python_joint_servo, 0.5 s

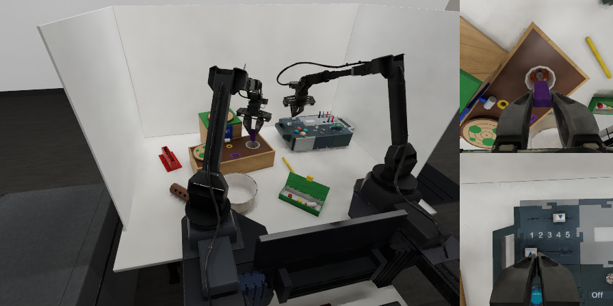R joints 10 28 -6 -6 48 17, 539 -213 145, 33 0 -94, -5 -100 -2, 0. L joints -32 30 -11 -2 71 11, 410 41 153, -2 -3 -100, -67 -74 4, 23. Camera -402 323 664, 79 -17 -59, -21 -98 0
right.servo_j([0.168, 0.496, -0.107, -0.099, 0.842, 0.292])
right.gripper.move(0.000)
left.servo_j([-0.555, 0.529, -0.191, -0.038, 1.235, 0.190])
left.gripper.move(0.023)

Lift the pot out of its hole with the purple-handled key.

left.servo_j([-0.559, 0.449, -0.325, -0.033, 1.401, 0.179])
left.gripper.move(0.000)
